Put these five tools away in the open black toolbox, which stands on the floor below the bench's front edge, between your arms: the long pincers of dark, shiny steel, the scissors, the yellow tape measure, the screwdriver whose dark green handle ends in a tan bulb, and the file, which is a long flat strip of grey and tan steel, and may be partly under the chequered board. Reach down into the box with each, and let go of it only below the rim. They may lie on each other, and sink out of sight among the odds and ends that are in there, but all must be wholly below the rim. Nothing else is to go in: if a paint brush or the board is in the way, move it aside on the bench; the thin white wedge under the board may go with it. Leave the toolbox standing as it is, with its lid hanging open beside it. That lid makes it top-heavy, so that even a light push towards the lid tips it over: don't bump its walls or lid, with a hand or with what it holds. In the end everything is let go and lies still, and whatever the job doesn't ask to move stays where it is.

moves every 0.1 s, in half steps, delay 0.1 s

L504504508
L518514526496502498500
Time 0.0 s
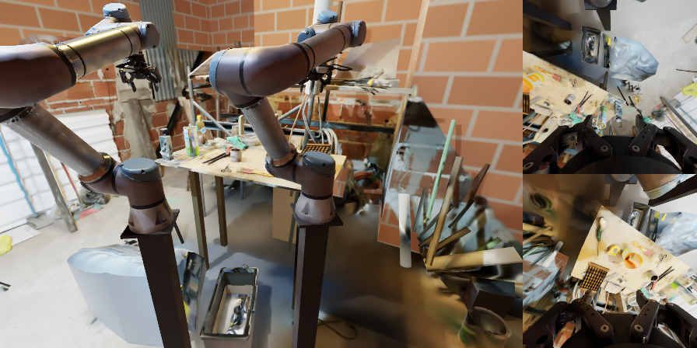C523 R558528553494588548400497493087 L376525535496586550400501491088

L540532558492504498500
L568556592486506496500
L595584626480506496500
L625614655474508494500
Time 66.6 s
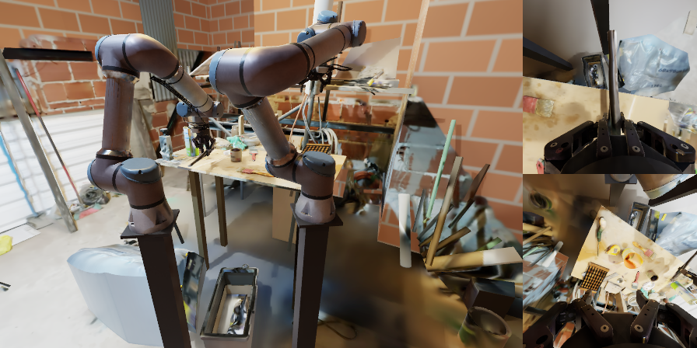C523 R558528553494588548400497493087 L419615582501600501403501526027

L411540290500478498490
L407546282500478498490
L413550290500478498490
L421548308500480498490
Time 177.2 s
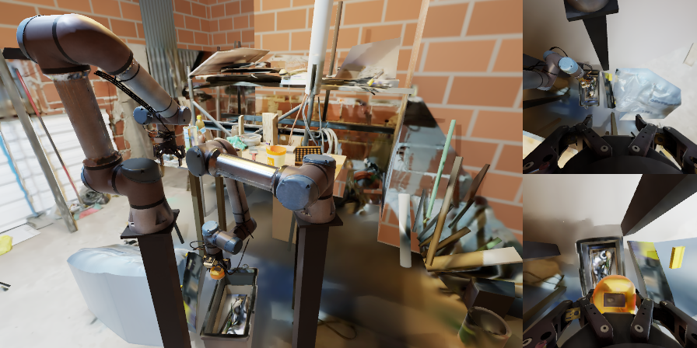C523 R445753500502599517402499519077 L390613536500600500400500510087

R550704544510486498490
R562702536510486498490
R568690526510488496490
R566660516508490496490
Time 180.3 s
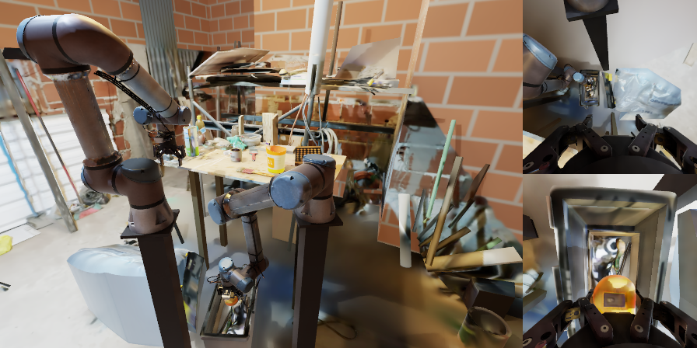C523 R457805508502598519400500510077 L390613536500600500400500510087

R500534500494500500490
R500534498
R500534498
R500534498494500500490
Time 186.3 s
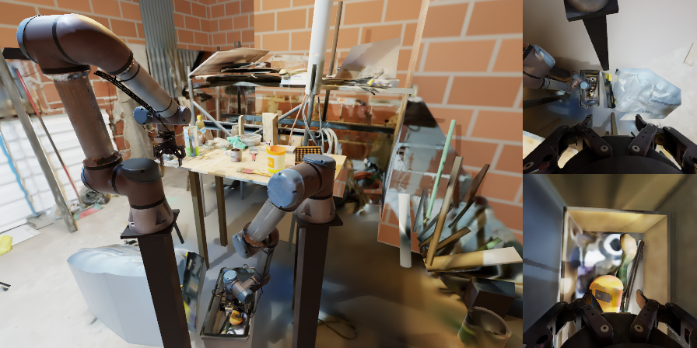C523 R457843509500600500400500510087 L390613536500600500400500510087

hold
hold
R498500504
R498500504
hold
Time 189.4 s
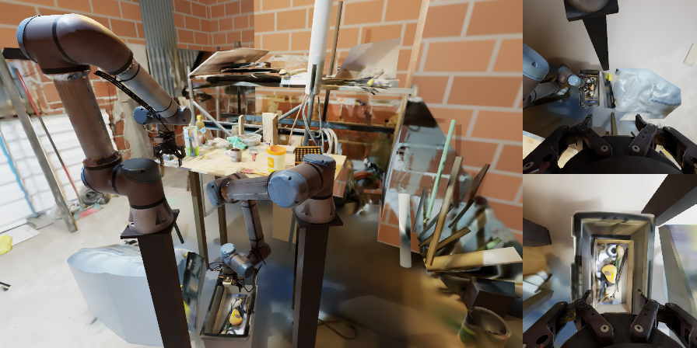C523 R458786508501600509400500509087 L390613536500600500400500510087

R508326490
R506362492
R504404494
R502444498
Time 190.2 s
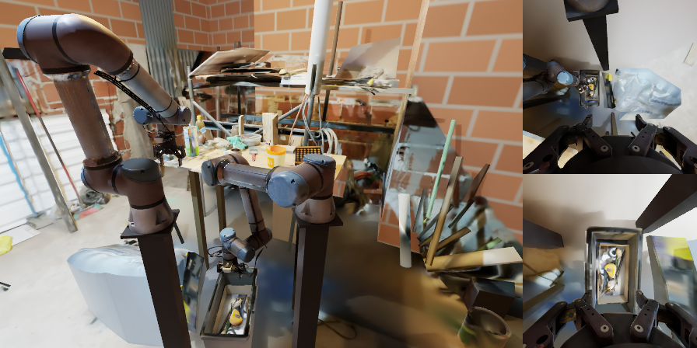C523 R460764506501600509400500509087 L390613536500600500400500510087

hold
hold
hold
hold
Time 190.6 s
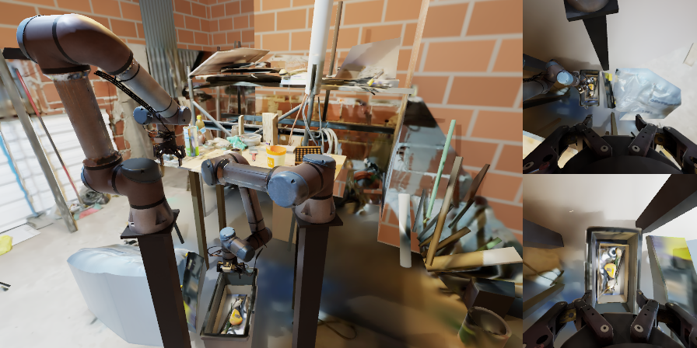C523 R459764507501600509400500509087 L390613536500600500400500510087

hold
hold
hold
hold
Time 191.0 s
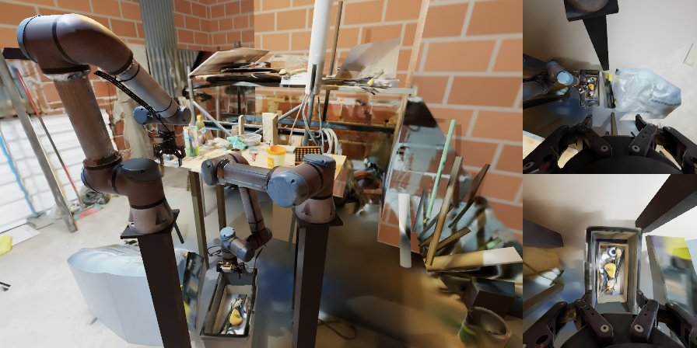C523 R459764507501600510400500509087 L390613536500600500400500510087

hold
hold
hold
hold
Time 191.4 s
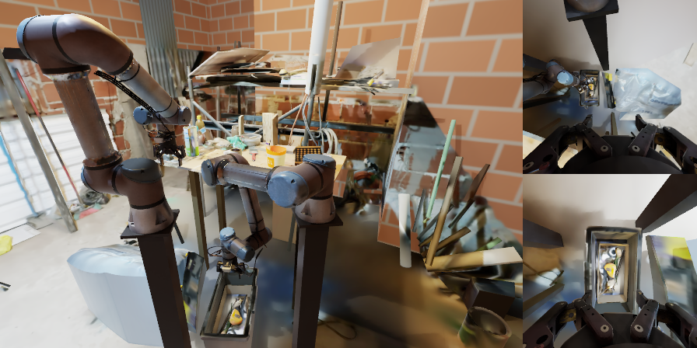C523 R459764507501600509400500509087 L390613536500600500400500510087

hold
hold
hold
hold
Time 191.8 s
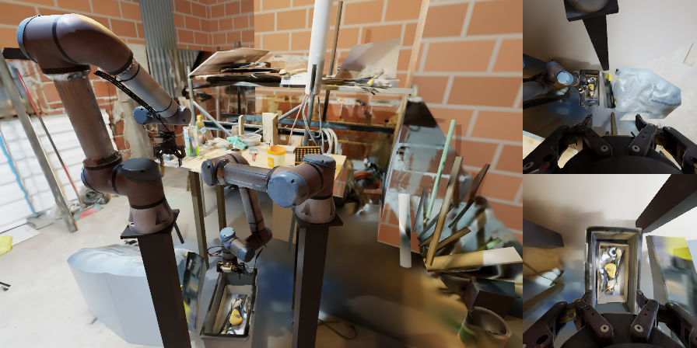C523 R459764507501600509400500509087 L390613536500600500400500510087

done
